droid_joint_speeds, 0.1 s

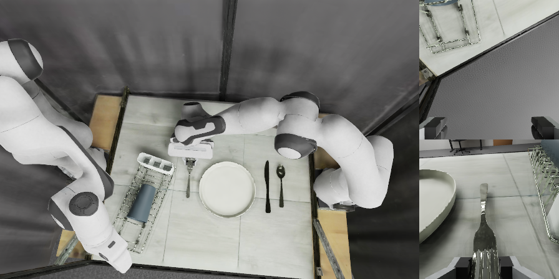R joints -24 52 3 -90 45 117 -90, 56 92 24, -70 -3 -71, 0 100 -4, 23. L joints -47 -27 16 -161 -25 158 -48, -348 298 291, -50 -2 -87, -40 -88 25, 76. Camera -266 -5 1234, 34 2 -94, 9 -100 2

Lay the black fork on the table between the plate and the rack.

[-0.02, 0.00, 0.04, -0.01, -0.05, 0.05, 0.02, 0.50, 0.00, 0.00, 0.00, 0.00, 0.00, 0.00, 0.00, 0.01]
